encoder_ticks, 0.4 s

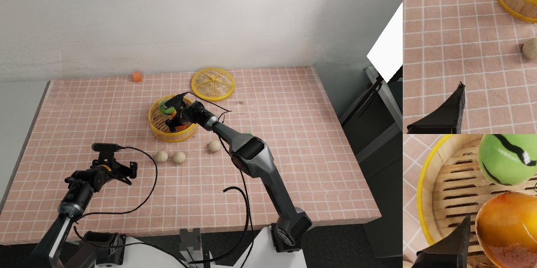R joints 38 135 -116 -2 42 3, 482 58 66, 45 31 -84, 57 -82 0, 91. L joints -7 57 -33 -2 36 2, 249 261 134, 56 -9 -82, -15 -99 0, 99. Camera -126 -10 912, 53 -3 -85, -7 -100 -1
2476,3584,724,2030,2530,2079,91,1965,2692,1669,2022,2456,2072,99

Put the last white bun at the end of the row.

2471,3586,723,2040,2532,2074,91,1965,2692,1669,2022,2456,2072,100
